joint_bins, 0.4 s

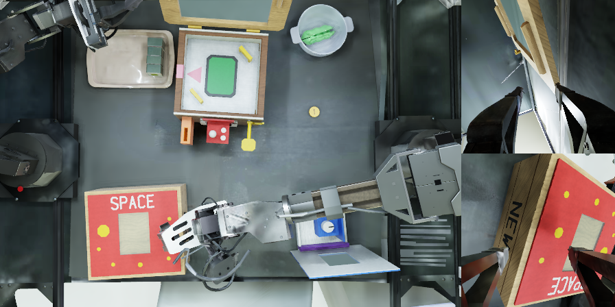R joints 12 27 -12 7 43 -103, -148 109 134, -21 49 -85, -33 78 53, 64. L joints 69 -2 46 -122 69 -33, 304 168 286, 27 -96 12, 96 28 9, 35. Camera -10 6 886, 3 -2 -100, -1 -100 2

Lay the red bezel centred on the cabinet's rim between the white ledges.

128 128 128 128 128 128 255 120 131 129 103 125 90 140
